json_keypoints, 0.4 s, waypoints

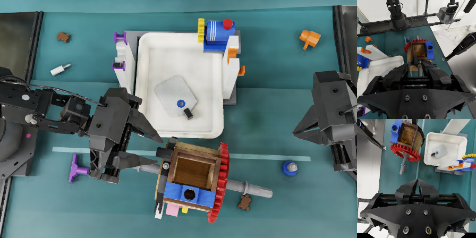R -26 -206 247, -3 50 -87, 99 11 3, 0. L -60 54 224, -17 -81 -57, -98 21 -1, 33. Camera -176 0 785, 30 2 -95, 3 -100 -1
{"right": {"points": [-22.8, -266.0, 350.8, -36.1, -207.5, 246.4, -16.2, -205.2, 247.0]}, "left": {"points": [-39.8, 150.5, 292.2, -85.9, 59.4, 223.8, -33.8, 48.3, 224.1]}}

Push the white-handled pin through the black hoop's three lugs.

{"right": {"points": [-8.5, -172.0, 341.4, -46.4, -145.6, 230.2, -29.0, -136.0, 228.3]}, "left": {"points": [20.6, 207.1, 315.2, -17.3, 119.0, 238.1, 36.7, 112.0, 238.7]}}
